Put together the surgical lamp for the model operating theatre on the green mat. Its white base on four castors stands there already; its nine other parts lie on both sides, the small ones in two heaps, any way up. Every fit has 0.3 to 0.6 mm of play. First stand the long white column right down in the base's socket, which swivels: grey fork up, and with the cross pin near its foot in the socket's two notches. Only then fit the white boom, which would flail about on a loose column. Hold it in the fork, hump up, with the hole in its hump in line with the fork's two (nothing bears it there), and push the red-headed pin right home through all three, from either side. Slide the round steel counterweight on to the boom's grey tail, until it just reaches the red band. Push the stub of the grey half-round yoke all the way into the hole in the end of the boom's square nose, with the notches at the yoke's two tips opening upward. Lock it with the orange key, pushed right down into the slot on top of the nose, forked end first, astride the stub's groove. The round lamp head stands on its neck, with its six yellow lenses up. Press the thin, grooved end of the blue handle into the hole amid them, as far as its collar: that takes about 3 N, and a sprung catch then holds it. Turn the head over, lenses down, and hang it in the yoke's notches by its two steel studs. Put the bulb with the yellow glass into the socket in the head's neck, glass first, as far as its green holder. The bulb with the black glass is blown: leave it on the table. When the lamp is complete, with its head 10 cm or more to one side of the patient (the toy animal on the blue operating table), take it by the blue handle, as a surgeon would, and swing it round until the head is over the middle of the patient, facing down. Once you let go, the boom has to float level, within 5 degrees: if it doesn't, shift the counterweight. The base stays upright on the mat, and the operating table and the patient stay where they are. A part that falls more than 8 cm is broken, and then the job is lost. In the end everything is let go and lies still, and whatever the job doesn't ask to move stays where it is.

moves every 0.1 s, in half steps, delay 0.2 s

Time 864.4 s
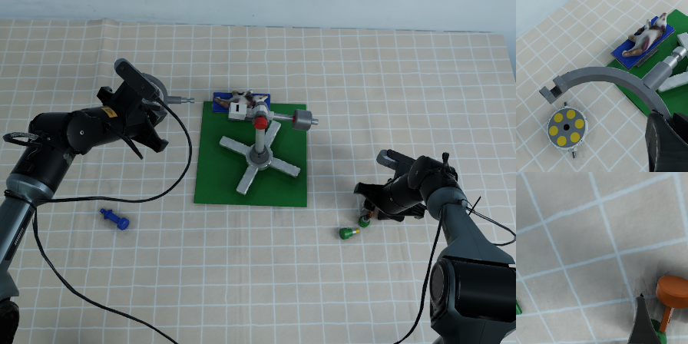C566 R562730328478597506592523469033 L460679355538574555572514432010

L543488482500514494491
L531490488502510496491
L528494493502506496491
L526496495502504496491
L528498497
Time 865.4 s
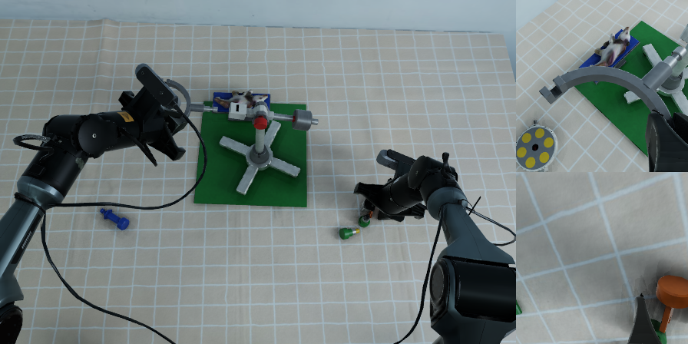C566 R562730328478597506592523469033 L470678351546573551567509426010

L510502506
L508502508
L508504508
L508504506
L506504506
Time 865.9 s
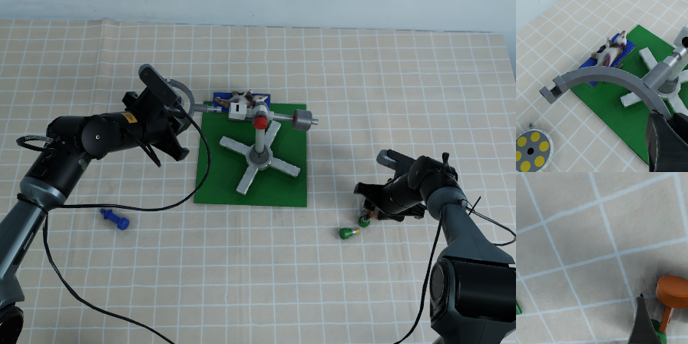C566 R562730328478597506592523469033 L471677351546572551568508427010

L504502504
hold
hold
hold
hold
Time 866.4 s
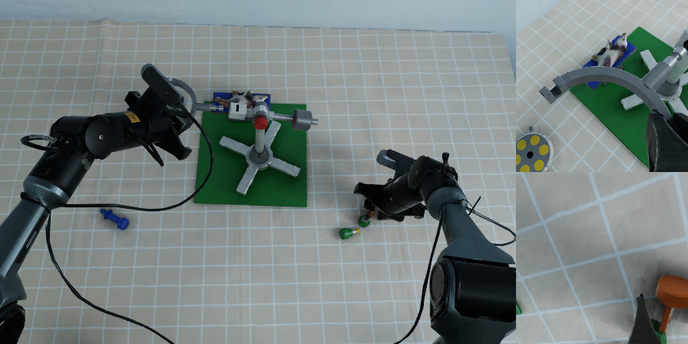C566 R562730328478597506592523469033 L472678351547572551568509427010

R502498502502502500466
R502498502502502502466
R502498502502502502481
hold
R504472498500500500500
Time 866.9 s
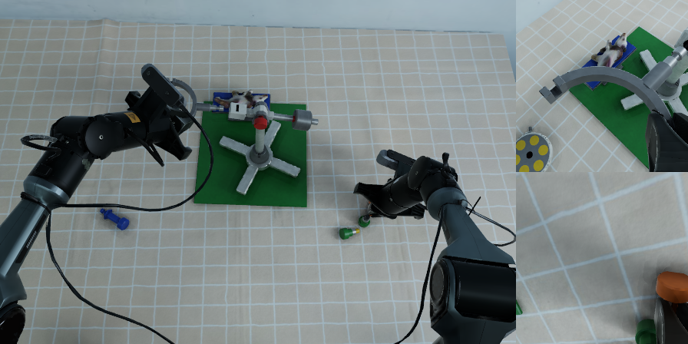C566 R562730328477597507592524469003 L472678351547572551568508427010

R506446496
R506450500
R506464500
R508482500
R508488500
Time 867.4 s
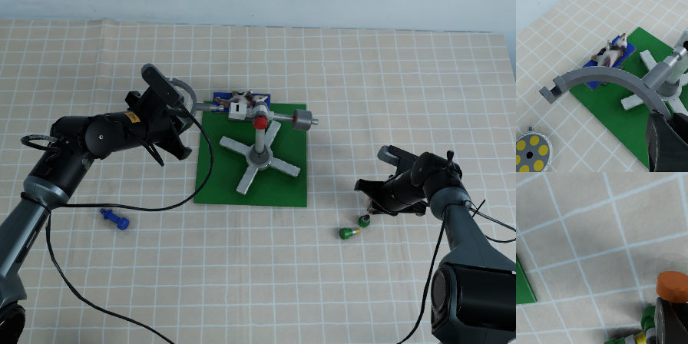C566 R561725328476597507592525470003 L472678352547572551568508427010

R508488500
R508490500
R506494500
hold
hold
